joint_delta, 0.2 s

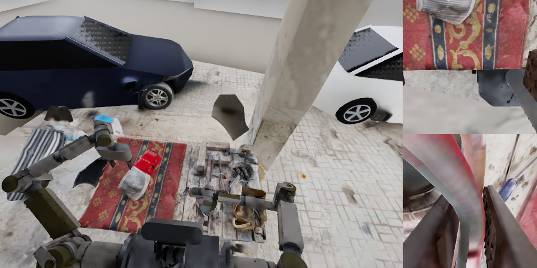R joints -26 75 -100 -129 -74 82, 439 -36 140, 24 22 -95, -11 97 19, 14. L joints -30 38 -106 -114 107 -56, 414 369 488, 2 0 -100, -2 -100 0, 84. Camera -85 -65 1345, 67 3 -74, 9 -100 3

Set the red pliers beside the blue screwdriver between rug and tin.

R484515510463507508486
